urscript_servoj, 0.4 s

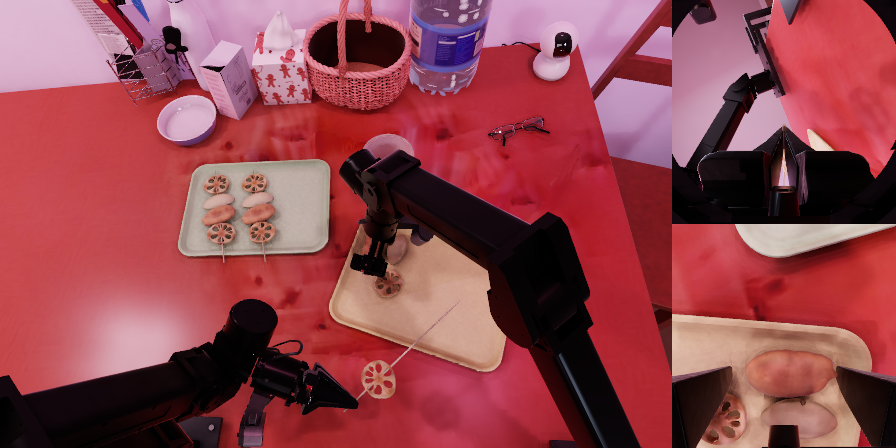R joints 38 139 115 -60 -5 142, 372 20 20, 2 14 -99, 98 -21 -1, 85. L joints -40 73 12 23 60 142, 88 42 97, -25 -92 -31, 37 20 -91, 1. Camera 2 -4 778, 48 11 -87, 7 -99 -9
servoj([0.6594, 2.4244, 2.0042, -1.0399, -0.0930, 2.4753]) # right
rq_move(7) # right
servoj([-0.6978, 1.2783, 0.2055, 0.4031, 1.0521, 2.4832]) # left
rq_move(251) # left

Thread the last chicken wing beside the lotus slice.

servoj([0.6586, 2.4213, 1.9926, -1.0308, -0.0867, 2.4738]) # right
rq_move(31) # right
rq_move(255) # left
